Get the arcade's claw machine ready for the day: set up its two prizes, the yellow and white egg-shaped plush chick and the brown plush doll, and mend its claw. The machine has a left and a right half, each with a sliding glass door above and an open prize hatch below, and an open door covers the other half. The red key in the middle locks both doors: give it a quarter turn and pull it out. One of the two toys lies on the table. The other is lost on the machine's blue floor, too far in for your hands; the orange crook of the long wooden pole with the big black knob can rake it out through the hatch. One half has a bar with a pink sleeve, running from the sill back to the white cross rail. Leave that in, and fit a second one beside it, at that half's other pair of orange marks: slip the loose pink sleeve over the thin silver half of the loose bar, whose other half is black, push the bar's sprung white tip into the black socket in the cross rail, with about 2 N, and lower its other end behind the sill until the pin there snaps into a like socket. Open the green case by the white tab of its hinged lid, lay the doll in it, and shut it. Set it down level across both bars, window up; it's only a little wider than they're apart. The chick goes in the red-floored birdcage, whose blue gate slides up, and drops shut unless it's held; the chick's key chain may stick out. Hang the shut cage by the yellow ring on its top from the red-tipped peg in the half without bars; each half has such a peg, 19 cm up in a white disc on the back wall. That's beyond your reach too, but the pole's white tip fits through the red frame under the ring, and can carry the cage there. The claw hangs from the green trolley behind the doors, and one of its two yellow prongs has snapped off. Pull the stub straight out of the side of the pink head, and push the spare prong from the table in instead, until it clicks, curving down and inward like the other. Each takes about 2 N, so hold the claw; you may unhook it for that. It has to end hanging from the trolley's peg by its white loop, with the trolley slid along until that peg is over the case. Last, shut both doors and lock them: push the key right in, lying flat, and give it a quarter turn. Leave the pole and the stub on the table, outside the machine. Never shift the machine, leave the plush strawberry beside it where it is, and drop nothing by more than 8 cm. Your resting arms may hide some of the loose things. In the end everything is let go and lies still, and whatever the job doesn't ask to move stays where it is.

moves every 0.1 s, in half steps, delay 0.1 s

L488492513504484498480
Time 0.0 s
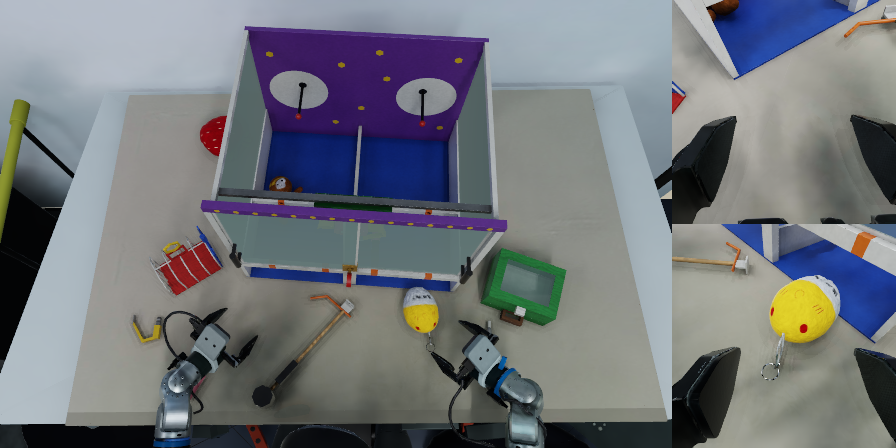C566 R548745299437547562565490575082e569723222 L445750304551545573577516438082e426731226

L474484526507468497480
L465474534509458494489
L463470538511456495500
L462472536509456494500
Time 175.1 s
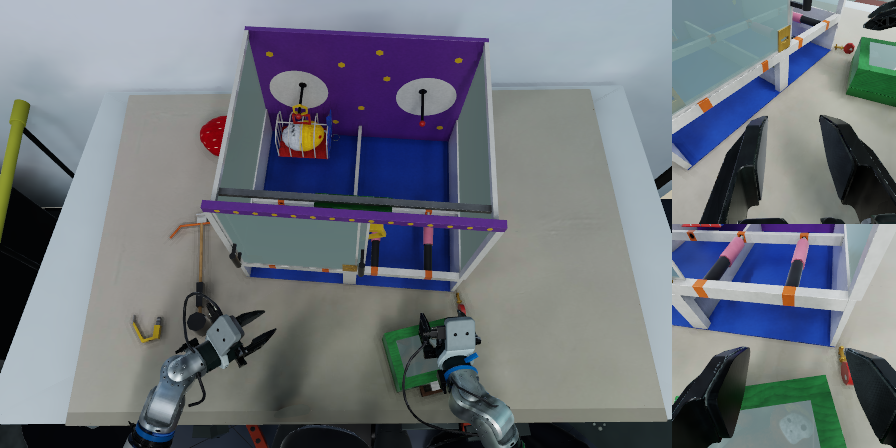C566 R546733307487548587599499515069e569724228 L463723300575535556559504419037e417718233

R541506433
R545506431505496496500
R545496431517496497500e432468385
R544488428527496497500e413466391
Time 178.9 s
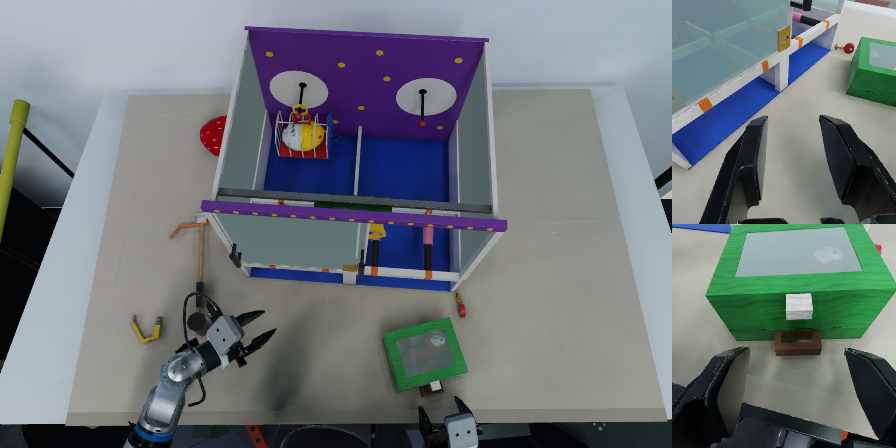C566 R543749270476551583596500528069e536709189 L463723300575535556559504419037e417718233

R496542526
R495536528
R493532527
R496520516498500499460
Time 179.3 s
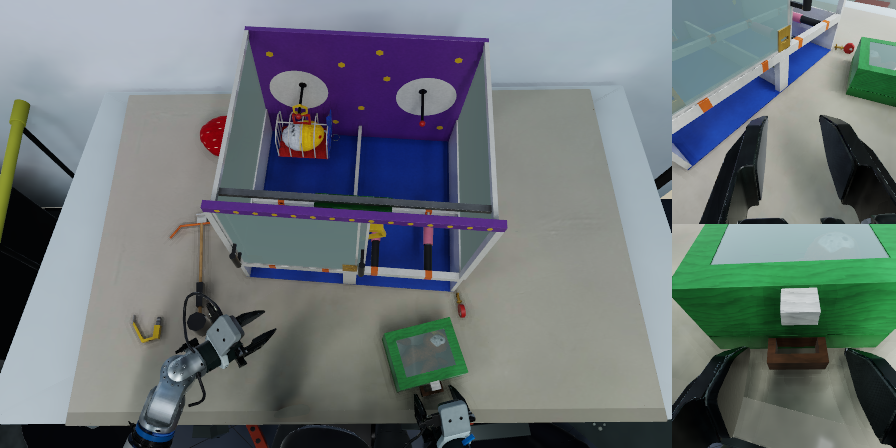C566 R542756275476551583596499528069e538716192 L463723300575535556559504419037e417718233

R498512506498500499460
R500504503500500500460
R499502502500498500460
R499502502500498500460e512498501
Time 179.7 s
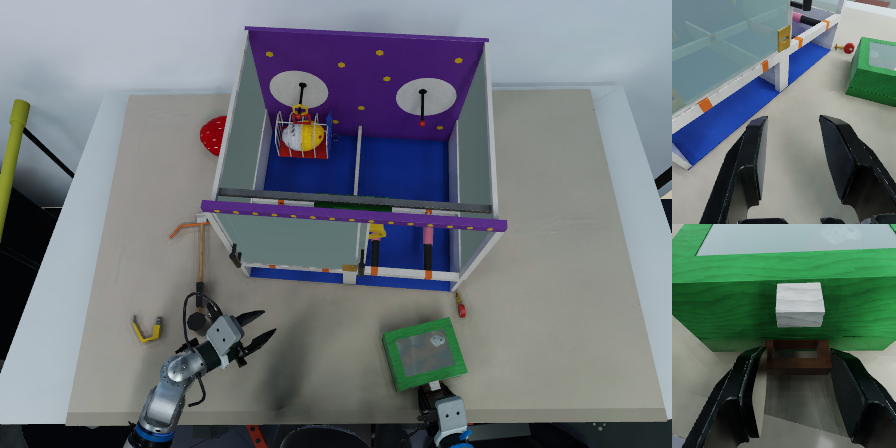C566 R542757277477552582596499528044e539719193 L463723300575535556559504419037e417718233

R500502503500500500460
hold
R501504498
hold
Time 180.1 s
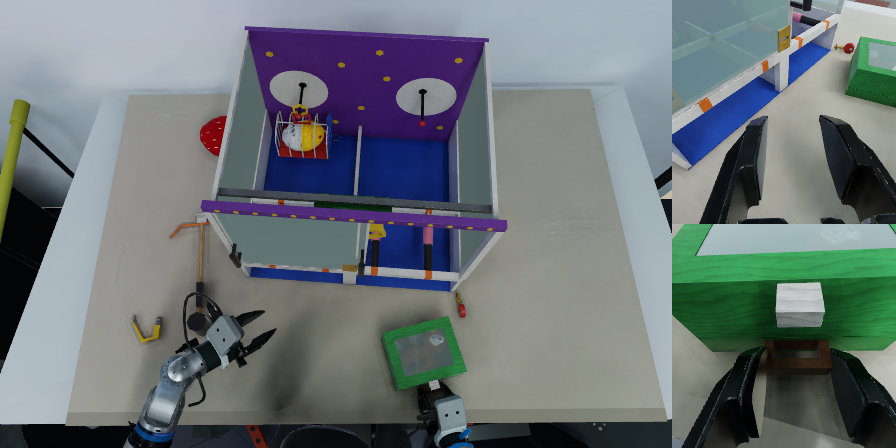C566 R542757277476551582596498529044e540718193 L463723300575535556559504419037e417718233

hold
hold
hold
R502470501498498499490
R503436502
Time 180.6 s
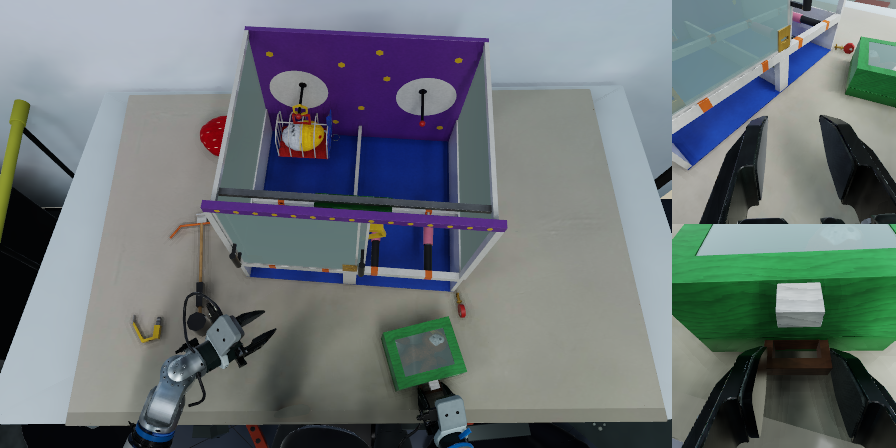C566 R542757277476552582596498529044e542718194 L463723300575535556559504419037e417718233

R509402521500486500490
R512380545508474503490
R510382559508468506490
R514386567510476507490e606456569
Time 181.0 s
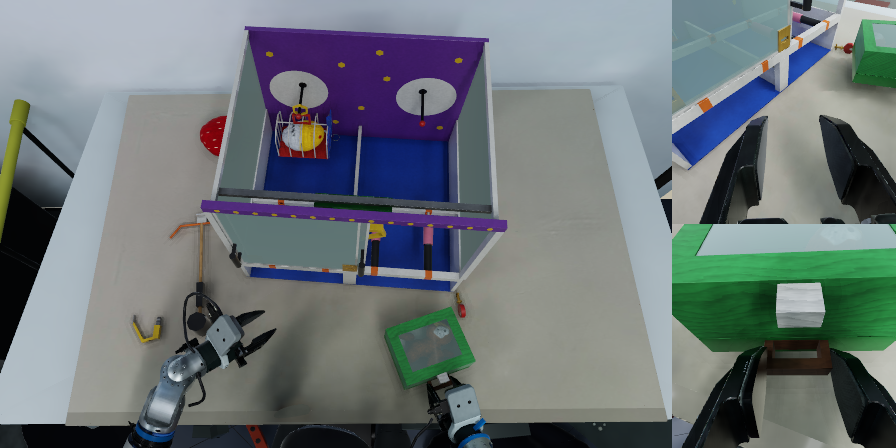C566 R545745279469557576592498539044e556711196 L463723300575535556559504419037e417718233

R510418559510488507490
R507450542508498503490
R502470528506504505490
R500476524508502503490
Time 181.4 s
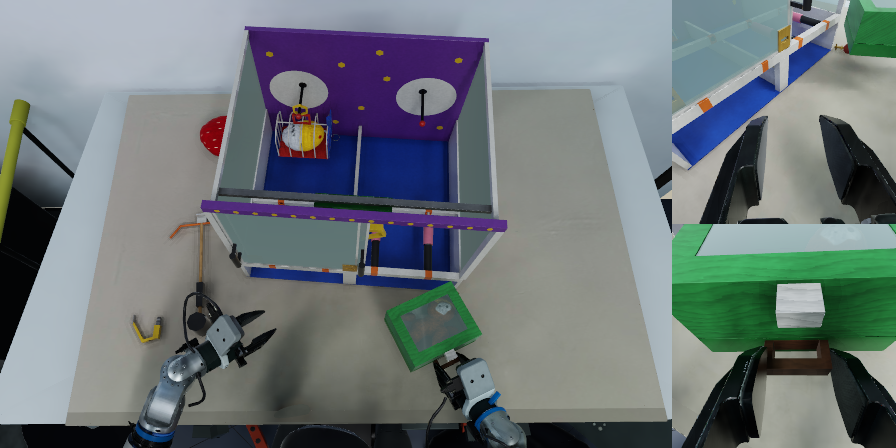C566 R546734287462555574589499546044e569705206 L463723300575535556559504419037e417718233

R499474526509502501490
R499476526509502501490e516486519
R497478525506502502490e516484519
R498476523509502501490
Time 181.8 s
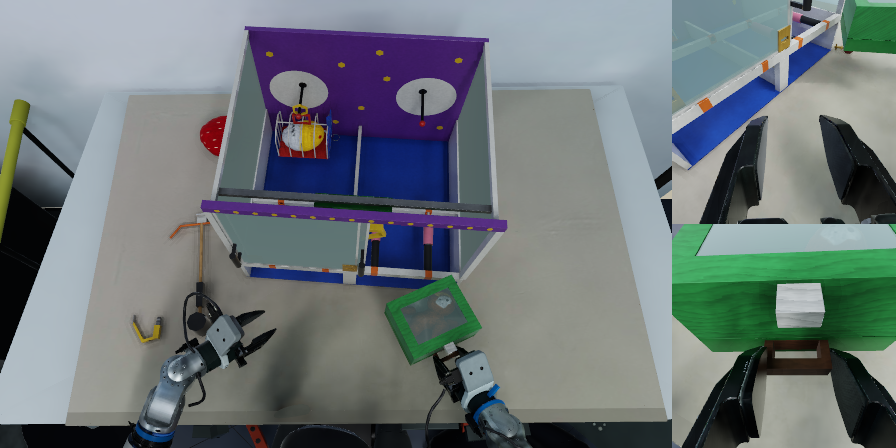C566 R545733290463556574589499545044e571704209 L463723300575535556559504419037e417718233

R500478517510502503490
R499480512510500503490
R499480512510500503490
R501480513509498501490
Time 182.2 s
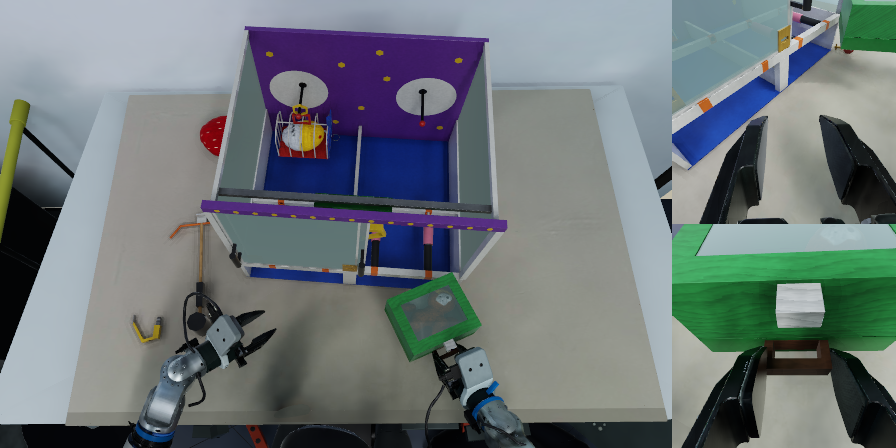C566 R545733291464556575590500544044e572703210 L463723300575535556559504419037e417718233

R501480513510498500490
R500482510507500500490
R498488506
R499494502
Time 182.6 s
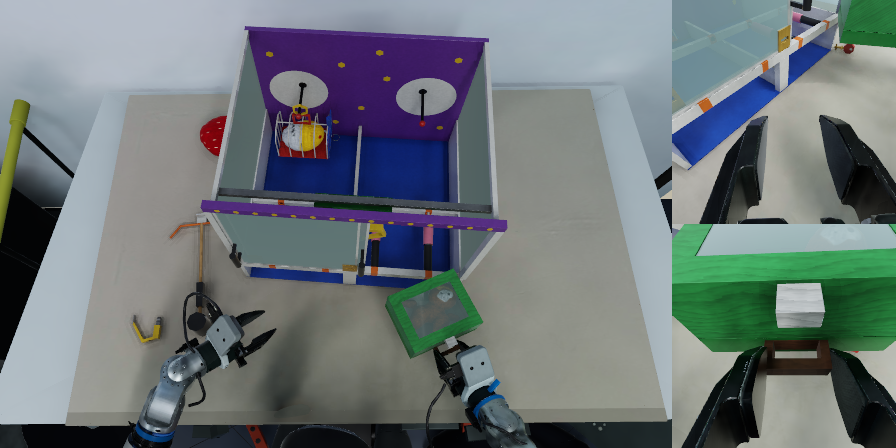C566 R546731293464553576590499544044e573703211 L463723300575535556559504419037e417718233

hold
hold
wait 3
Re495530504
Re490558510
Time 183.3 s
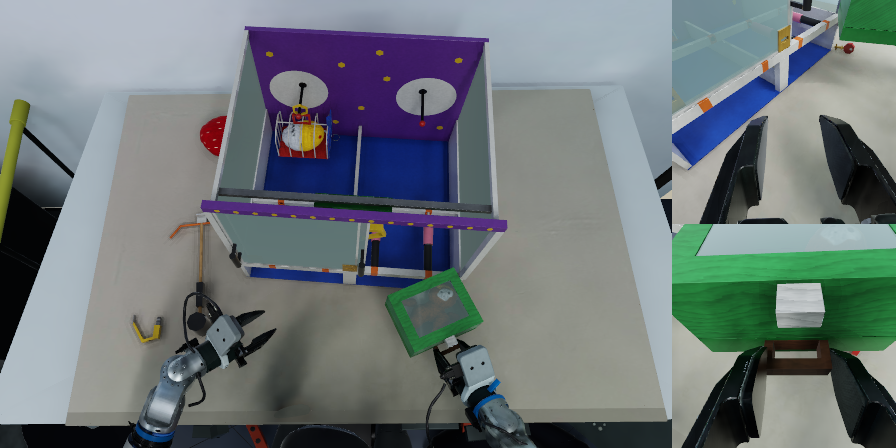C566 R545730293464552577590498544044e572705211 L463723300575535556559504419037e417718233

Re486574519
R499510494e483572527
R500506497e480576535
R500504497e477580545
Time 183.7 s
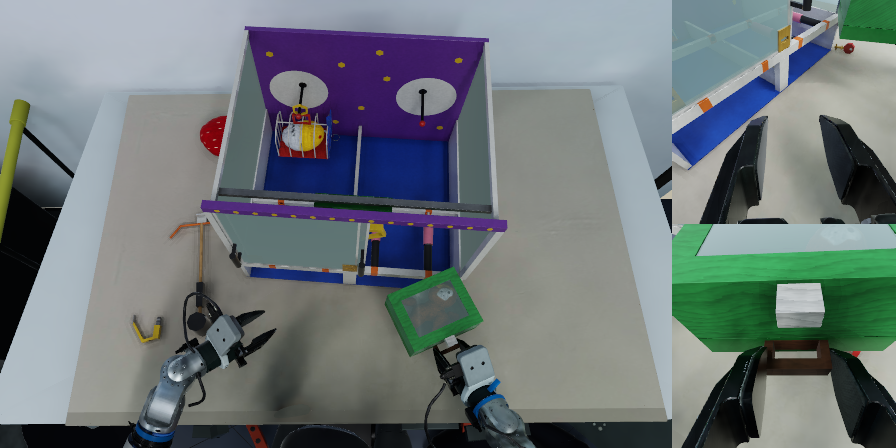C566 R545730293463552577590498544044e570715214 L463723300575535556559504419037e417718233

Re473578555
Re477562550
R497504500
hold
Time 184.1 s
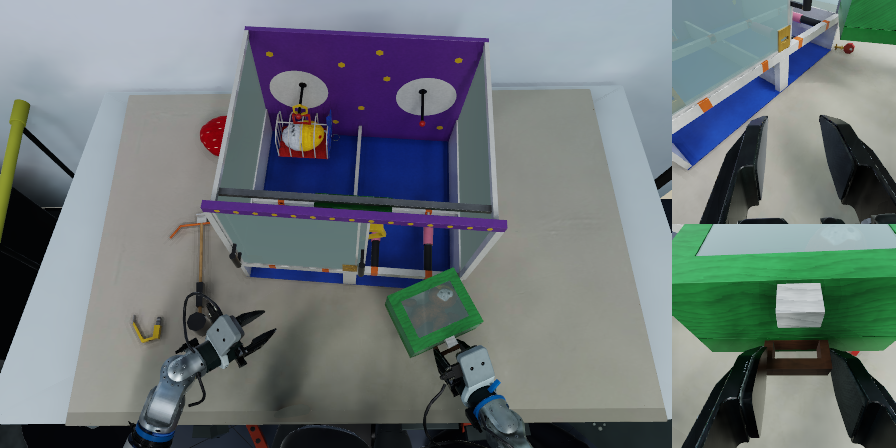C566 R545730292464553577590498544044e567724219 L463723300575535556559504419037e417718233

R495496504
R496496505
R499498502
hold
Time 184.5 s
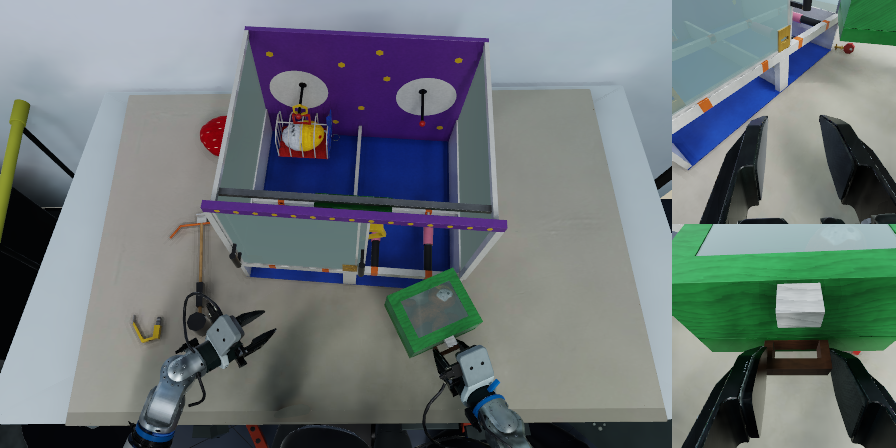C566 R545730293463553576590499544044e567726221 L463723300575535556559504419037e417718233

hold
hold
hold
hold
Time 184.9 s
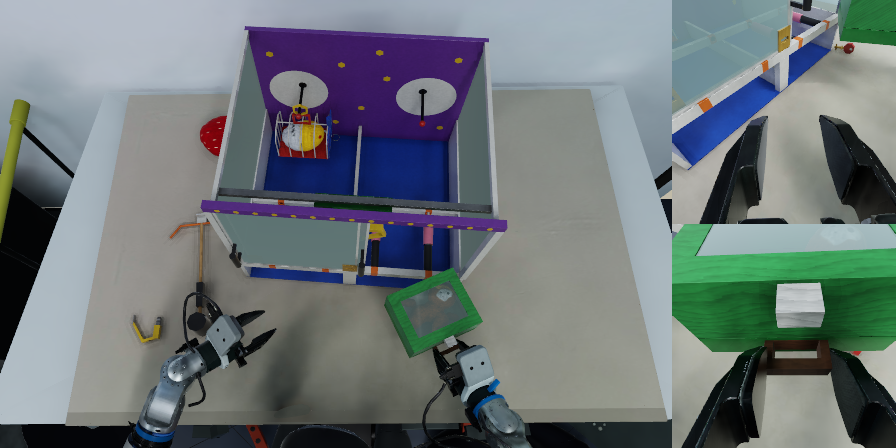C566 R545730293463553577590499544044e567727223 L463723300575535556559504419037e417718233

hold
R484496518
R472492536502502501490
R456500547496506505490
R458512548494514505490e527472541
R461512558494522505490e525470547
